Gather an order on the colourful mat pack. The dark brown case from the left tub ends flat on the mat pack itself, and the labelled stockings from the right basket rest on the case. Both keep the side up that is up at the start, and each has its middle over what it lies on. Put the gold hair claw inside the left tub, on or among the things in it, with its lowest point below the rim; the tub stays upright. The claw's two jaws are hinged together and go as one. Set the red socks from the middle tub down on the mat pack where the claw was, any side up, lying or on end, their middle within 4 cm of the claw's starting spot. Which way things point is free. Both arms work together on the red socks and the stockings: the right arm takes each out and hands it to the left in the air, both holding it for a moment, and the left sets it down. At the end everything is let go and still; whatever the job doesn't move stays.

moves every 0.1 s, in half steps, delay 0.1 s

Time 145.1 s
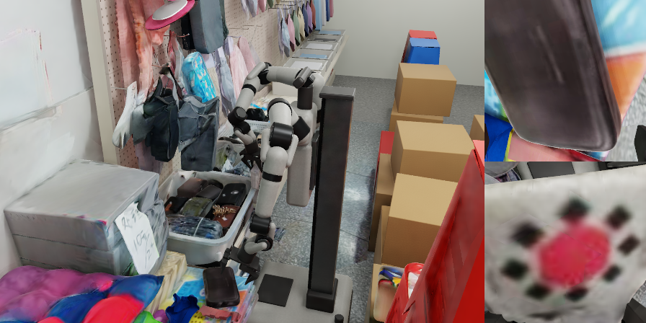C526 R517728695522597501579482442050e525636758 L493764565462592506591539484087e531643590

Re502490493 L500486508
L500486506
R503506503 L500486508
R503506503 L499490509
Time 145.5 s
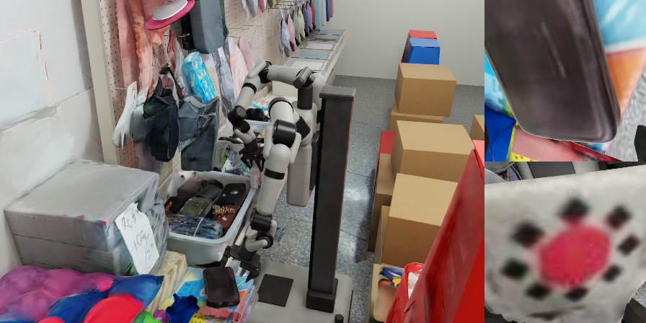C526 R517727695522598500579482441050e525635757 L494761565462592506591539484087e533641590

L499496509
L499500509
L499500509
L499500509
L499500509
L499500509
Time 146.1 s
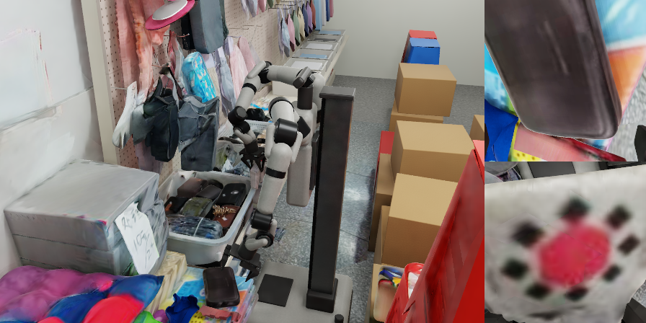C526 R517727695522598501579483441050e525635757 L494760565461592506591539485087e534640590

L498500507
L497498505
L497498505
hold
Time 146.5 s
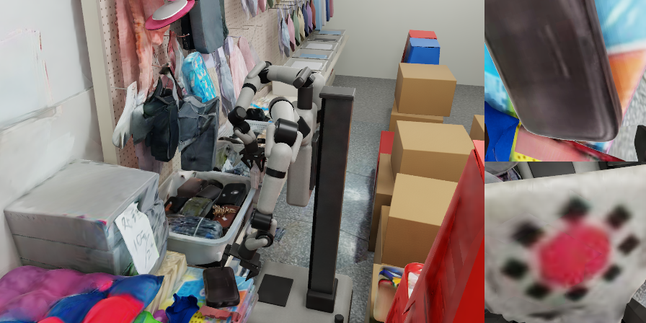C526 R517727695522598501579483442050e525635757 L493760566461592507591539484087e534640590

hold
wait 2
L508488527510504497493
L516474554519506492493
L512476545515504493486
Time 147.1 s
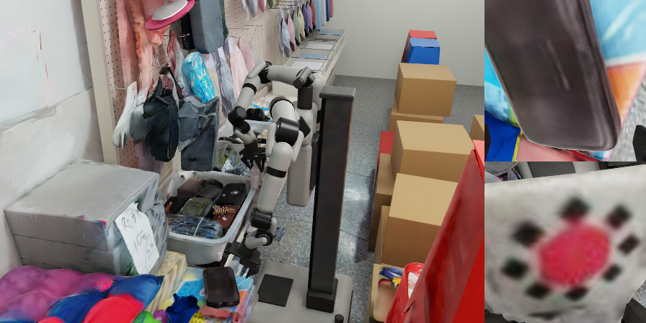C526 R517727695522598501579483442050e525635757 L495759570464592512591538484083e536639590

L508474539515504493486
L512472553519508492486
L512466565522508491494
L501476537513504496500
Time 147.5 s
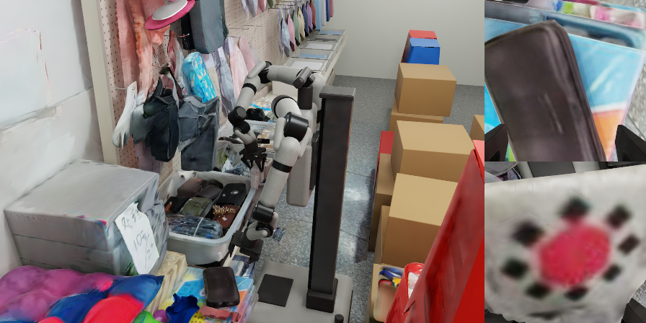C526 R517727695522598501579483442050e525635757 L499754581471592526593533484063e542635590

L501478537513504496500
L506476553519506492500
L504470568522508491500
L502472566522508491500
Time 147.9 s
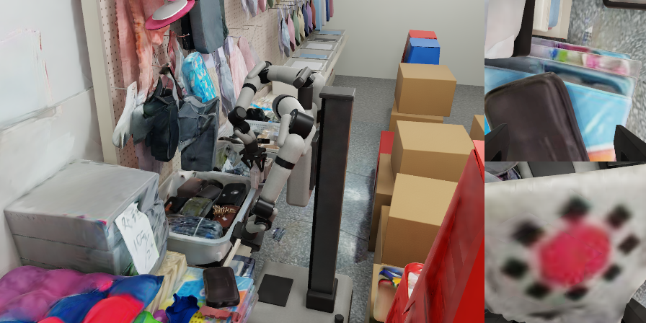C526 R517727695522598501579483442050e525635757 L501750591479590538594529483062e545633591

L502474568524508489500
L503478564522508489500
L501482565522510489500
L505486570521510487500
